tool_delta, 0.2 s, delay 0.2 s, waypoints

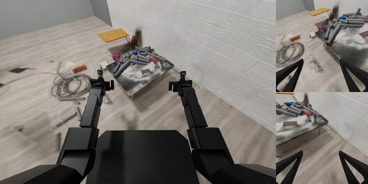R 292 518 392, 9 55 83, 99 -14 -2, 99. L -240 507 396, -8 52 85, 99 13 2, 99. Base. Camera 640, 0 86 52, 100 0 0

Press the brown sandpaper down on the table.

L500500500 B514486511
